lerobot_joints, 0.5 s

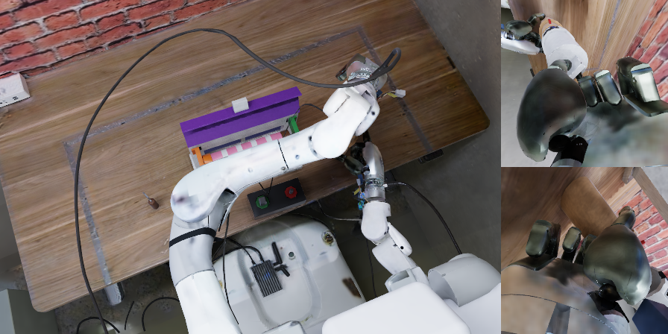R joints -95 -7 -4 -120 -21 -12 -33, 438 -272 78, 90 40 -16, -41 91 1, 92, tips 32 -110 244, 31 -222 243, 32 -140 150, 53 -143 142, 67 -149 120. L joints -24 0 77 -98 33 33 -65, 452 -273 342, 0 0 -100, 78 -63 0, 9, tips -3 155 233, -4 176 232, 4 149 142, 22 153 132, 41 163 118. Camera 101 162 1357, 28 -12 -95, -39 -92 0
{"right_j1.pos": -95.3, "right_j2.pos": -6.7, "right_j3.pos": -3.6, "right_j4.pos": -119.5, "right_j5.pos": -20.6, "right_j6.pos": -12.0, "right_j7.pos": -33.1, "right_grip.pos": 97, "right_thumb_x.pos": 31.6, "right_thumb_y.pos": -110.2, "right_thumb_z.pos": 243.8, "right_index_x.pos": 30.9, "right_index_y.pos": -222.4, "right_index_z.pos": 243.4, "right_middle_x.pos": 31.6, "right_middle_y.pos": -140.1, "right_middle_z.pos": 149.8, "right_ring_x.pos": 53.2, "right_ring_y.pos": -143.4, "right_ring_z.pos": 142.4, "right_little_x.pos": 67.0, "right_little_y.pos": -149.0, "right_little_z.pos": 119.6, "left_j1.pos": -24.4, "left_j2.pos": 0.2, "left_j3.pos": 77.4, "left_j4.pos": -98.5, "left_j5.pos": 33.2, "left_j6.pos": 33.4, "left_j7.pos": -64.8, "left_grip.pos": 10, "left_thumb_x.pos": -2.8, "left_thumb_y.pos": 155.5, "left_thumb_z.pos": 233.0, "left_index_x.pos": -3.7, "left_index_y.pos": 175.8, "left_index_z.pos": 232.0, "left_middle_x.pos": 4.1, "left_middle_y.pos": 149.4, "left_middle_z.pos": 142.3, "left_ring_x.pos": 22.1, "left_ring_y.pos": 153.2, "left_ring_z.pos": 132.1, "left_little_x.pos": 40.7, "left_little_y.pos": 162.5, "left_little_z.pos": 118.3}

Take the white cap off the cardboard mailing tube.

{"right_j1.pos": -102.9, "right_j2.pos": -8.0, "right_j3.pos": -0.1, "right_j4.pos": -123.4, "right_j5.pos": -18.5, "right_j6.pos": -7.2, "right_j7.pos": -33.0, "right_grip.pos": 100, "right_thumb_x.pos": 31.6, "right_thumb_y.pos": -110.2, "right_thumb_z.pos": 243.8, "right_index_x.pos": 30.9, "right_index_y.pos": -222.4, "right_index_z.pos": 243.4, "right_middle_x.pos": 31.6, "right_middle_y.pos": -140.1, "right_middle_z.pos": 149.8, "right_ring_x.pos": 53.2, "right_ring_y.pos": -143.4, "right_ring_z.pos": 142.3, "right_little_x.pos": 67.0, "right_little_y.pos": -149.0, "right_little_z.pos": 119.6, "left_j1.pos": -27.5, "left_j2.pos": 7.7, "left_j3.pos": 77.3, "left_j4.pos": -98.4, "left_j5.pos": 29.3, "left_j6.pos": 28.8, "left_j7.pos": -59.1, "left_grip.pos": 0, "left_thumb_x.pos": -2.8, "left_thumb_y.pos": 155.3, "left_thumb_z.pos": 233.0, "left_index_x.pos": -3.6, "left_index_y.pos": 175.4, "left_index_z.pos": 231.9, "left_middle_x.pos": 4.1, "left_middle_y.pos": 149.4, "left_middle_z.pos": 142.3, "left_ring_x.pos": 22.1, "left_ring_y.pos": 153.1, "left_ring_z.pos": 132.1, "left_little_x.pos": 40.7, "left_little_y.pos": 162.5, "left_little_z.pos": 118.3}
